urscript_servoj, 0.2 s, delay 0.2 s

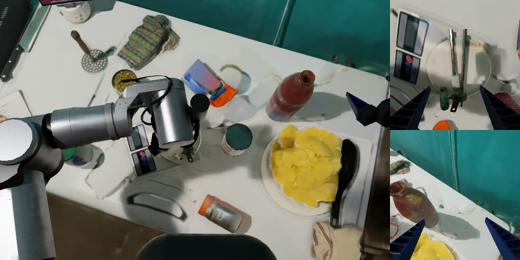R joints 4 -72 -33 -108 -93 63 -106, 440 -412 252, 75 31 -59, 38 -92 -1, 103. L joints -87 39 -70 -97 81 89 -28, 355 38 84, 7 5 -100, 62 -78 0, 87. Camera 183 -14 910, 23 0 -97, 0 -100 0
servoj([0.0725, -1.2564, -0.5843, -1.8885, -1.6193, 1.1032, -1.8582]) # right
rq_move(0) # right
servoj([-1.5115, 0.6723, -1.2272, -1.6988, 1.4160, 1.5510, -0.4895]) # left
rq_move(40) # left

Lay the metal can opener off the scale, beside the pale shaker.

servoj([-1.4831, 0.6572, -1.2501, -1.6749, 1.3866, 1.5201, -0.4731]) # left
rq_move(43) # left
